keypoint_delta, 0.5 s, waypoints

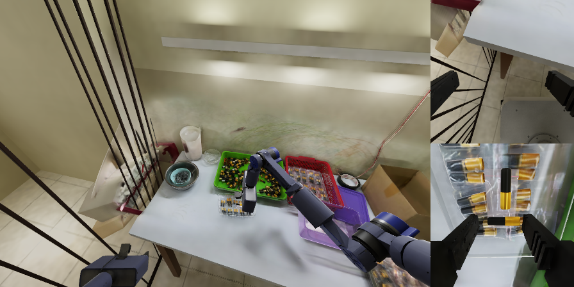R 147 737 424, 0 100 -1, 12 1 99, 39. L -276 691 203, 1 80 60, 100 -2 1, 82. Base. Camera 766, 1 66 75, 100 -1 0

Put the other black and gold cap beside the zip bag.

R500463501500499485503499515 L500500500
